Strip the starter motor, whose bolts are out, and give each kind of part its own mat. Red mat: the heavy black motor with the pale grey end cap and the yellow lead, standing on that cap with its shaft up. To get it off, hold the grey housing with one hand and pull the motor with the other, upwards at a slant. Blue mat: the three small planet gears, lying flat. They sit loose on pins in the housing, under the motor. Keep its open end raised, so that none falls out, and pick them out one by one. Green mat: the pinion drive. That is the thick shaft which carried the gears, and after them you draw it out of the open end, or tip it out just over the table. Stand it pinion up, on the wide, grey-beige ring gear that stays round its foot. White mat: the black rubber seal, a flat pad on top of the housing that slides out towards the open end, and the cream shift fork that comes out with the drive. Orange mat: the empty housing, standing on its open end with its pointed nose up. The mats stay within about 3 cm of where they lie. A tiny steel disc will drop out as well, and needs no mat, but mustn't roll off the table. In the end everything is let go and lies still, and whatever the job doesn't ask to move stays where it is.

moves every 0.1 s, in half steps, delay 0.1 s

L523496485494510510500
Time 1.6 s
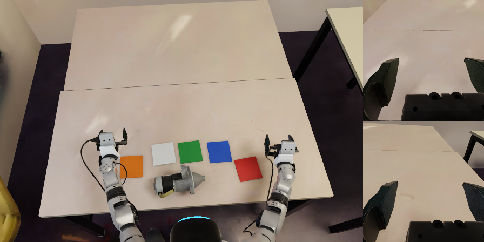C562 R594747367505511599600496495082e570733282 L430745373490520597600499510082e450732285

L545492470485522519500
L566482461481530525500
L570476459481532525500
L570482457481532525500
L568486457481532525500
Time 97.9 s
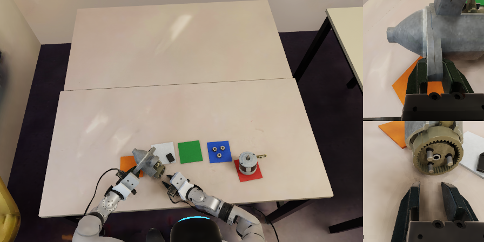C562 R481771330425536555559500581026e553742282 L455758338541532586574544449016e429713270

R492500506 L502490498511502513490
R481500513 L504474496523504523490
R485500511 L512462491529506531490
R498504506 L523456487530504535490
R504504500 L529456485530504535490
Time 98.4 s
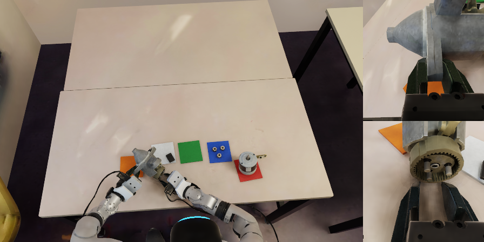C562 R479770331425536555559500581026e551742283 L456754336536527589563563455016e429710268

R504502500 L533456483533504534490
R506502498 L537456484535508532490
R508504496 L539456484535510532490
R519502485 L541456484535510532490
R531500475 L541458484537510530490
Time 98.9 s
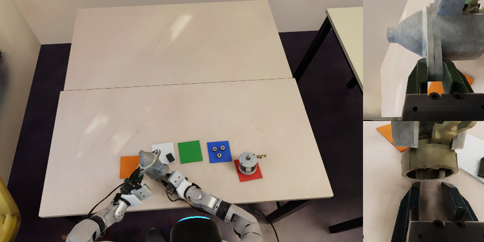C562 R480771331425536555559500581026e552742282 L460749332533520592542584467016e428705265

R546496460 L539462484535512528490
R552494450 L539464486533512526490
R540492456 L533470487525510517490
R540488456 L535468490525510515490
R550486454498498500500 L533470489525510515490
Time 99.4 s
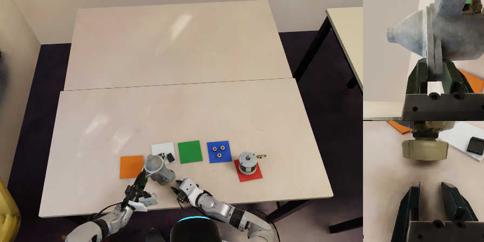C562 R491771324425537555559499581026e563741276 L465745329535511593519596482016e427704264

R560486447 L535472488525512517490
R534484461 L531474489520510509490
R534478465498500502500 L535474486518510509490
R544474462496502500500 L541472482521510513490
R546478460 L541472480519512513490
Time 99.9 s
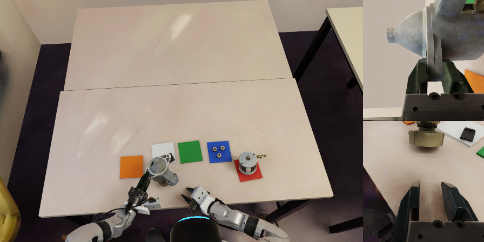C562 R504768315426539555559497581026e575736270 L470742326538505592502600494016e427704264

R529472469494500500500 L547468476516510507490
R519468479494500498500 L551466472512508503490
R513472487492502494500 L543462478508506498490
R504478490490502494500 L529462487506506496490
R502482494490502494500 L518456495506506494490
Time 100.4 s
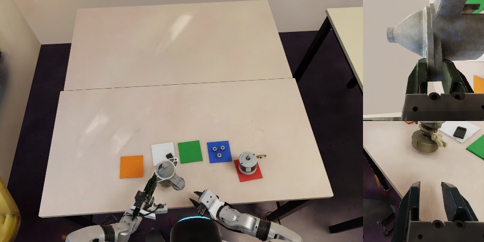C562 R508761311428542554559498581026e581730268 L475738323539504592495600498016e427704263

R504484492490502492500 L518448495506508492490
R504484494490502492500 L520438495506508490490
R504486494490502490500 L520436495504508490490
R504486494490502490500 L522434495502508490490
R506488492488502489500 L522434493502508492490
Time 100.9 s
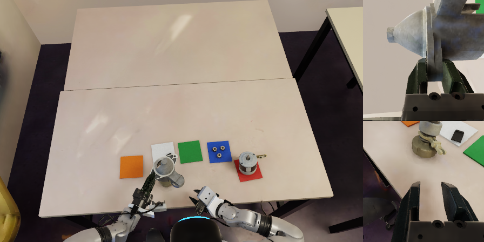C562 R508756311431549553560498580026e581728272 L475729323539502592495600500016e427698258

R506490492490504492500 L494446504500506490490
R506490494490504492500 L467458515501504488490
R506492494492502494500 L457468520501504488490
R504498494494500496500 L451482522501504488490
R504504494 L447490522502504490490
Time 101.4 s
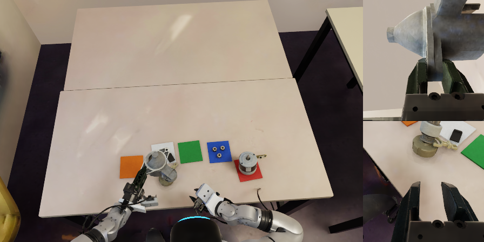C562 R508753311433553552561498579026e581726275 L467722326539503592497600498016e428693252

R504504498 L447494524504502492490
R504504498 L443500523506500492490
R504504498 L441508525504500492490
R504502498 L445508524504500494490
L447516522506500496490
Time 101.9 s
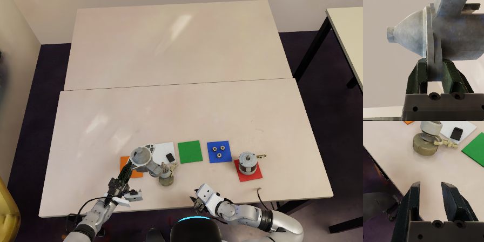C562 R509753310434554552561499579026e581725275 L452727331537504593499600496016e428695254

L451526520506500494490
L457528520506500494490
L457532518508498494490
L457538520508498494490
L461536516508498496490
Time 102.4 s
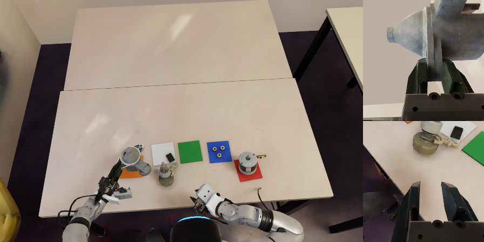C562 R509754310434555552561499579026e581725275 L442738335537504593499600496016e427702262

L471534513508498496490
L484530509510498494490e503544516
L494530508508500494490e505544512
L494512510510498494490
L497488516514498495490
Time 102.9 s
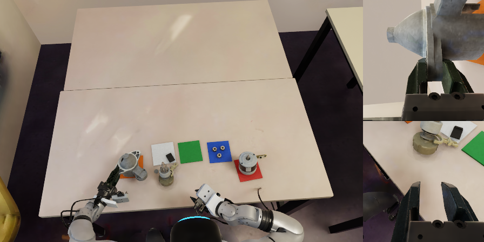C562 R509754310434555552561499579026e581725275 L439751335536507593499600493016e428711267

L498494510512498495490
L500498508510500494490
L500498508508500494490
L498496506508498494490
L500494506506498494490
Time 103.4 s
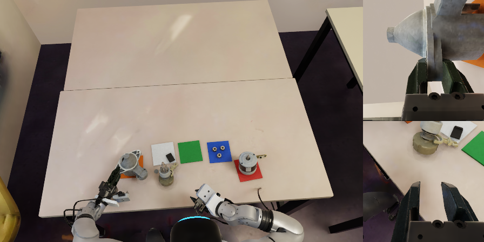C562 R509754310434555552561499579026e581725275 L439754336536504593499600496016e430715269

L500496506506500494490
L500500506506500494490
L498500504504500496490
hold
hold
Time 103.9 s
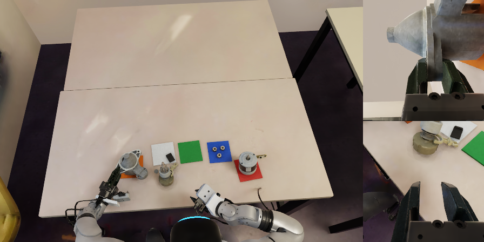C562 R509754310434555552561499579026e581725275 L439755336536501593500600499016e430717270

hold
hold
R479498521490500504540
R458496542480500505540
R460500544478500505534
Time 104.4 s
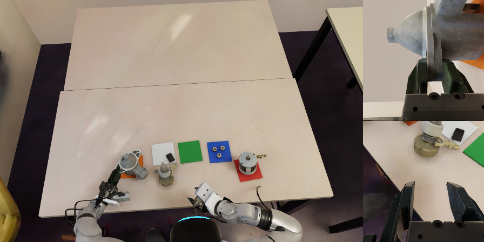C562 R505752313432555549560503580059e578726279 L438755336536501593500600499016e430717270

R466506545476502503515
R466504547476502503505
R462498544478500505500
R479504529484502501500
R483504523486502501500
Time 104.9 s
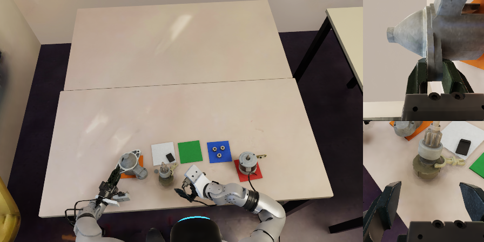C562 R497752322431560541560517578073e569726289 L438755336536501593501600499016e430717270

R481500523488500503500
R479496523490500504500
R481496521492500504500
R483496517492500504500
R485496515494500502500
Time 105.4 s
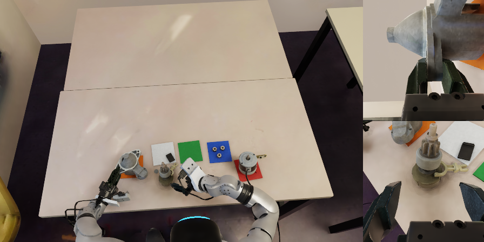C562 R493752326430561536560524576073e564725293 L438755336536501593501600499016e430717270

R487496515494498502500
R485494515494498502500
R487494515
R490494510
R494494504
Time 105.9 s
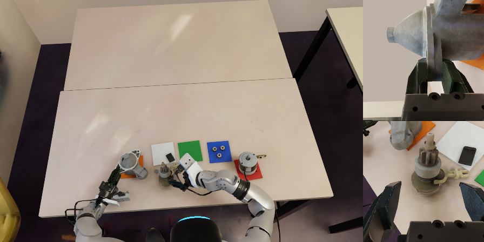C562 R491753328430563534560527575073e562724295 L438755336536501593501600499016e430717270

R496494502
R494492502
R496492504
R496494504
R496496502
R498496502
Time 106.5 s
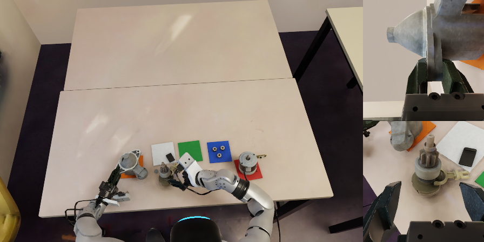C562 R491752329429562533560527576073e561724295 L438755336536501593501600499016e430717270

hold
hold
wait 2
R482514507498500500500
R465526512496500498500
R463534516
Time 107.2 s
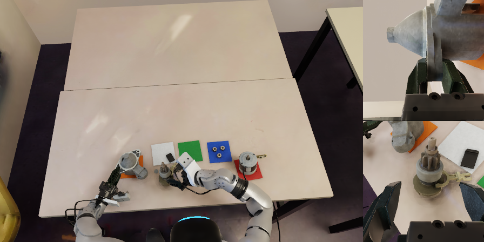C562 R487753328428562531558530576073e559724296 L438755336536501593501600499016e430717270

R479530519500502496500
R483526515500500496500
R483520513
R485518511
R490516510500500496500
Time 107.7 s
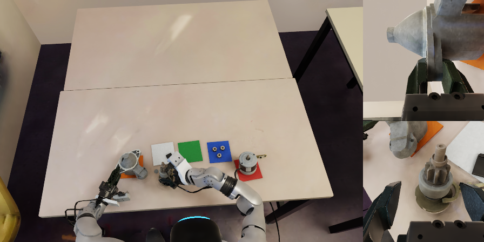C562 R482758331429564530559530575073e552725297 L438755336536501593501600499016e430717270

R490514510
R494510506
R494510506
R492508506
R494508506
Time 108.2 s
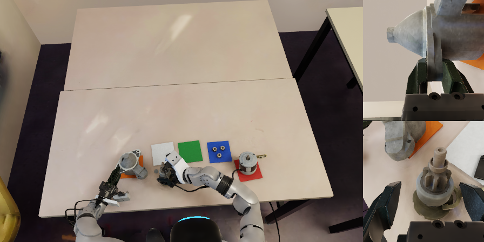C562 R480761332430565529559530575073e549725298 L438755336536501593501600499016e430717270

R496506506
R496504504
R498502502502498498460 L500500500500500500527
R500502500502498498460 L500500500500500500527
R500502500502498498465 L502506500498500500521
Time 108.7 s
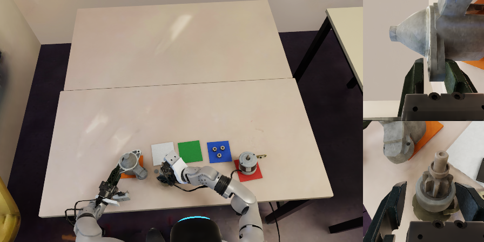C562 R479761333430565529559530575051e548725298 L438753337536498593502600501030e430717270

R498500500500498498483 L500514496
R498500500500500500482 L500514494
R500500500500500500482 L500512496
L500508496
L500506498
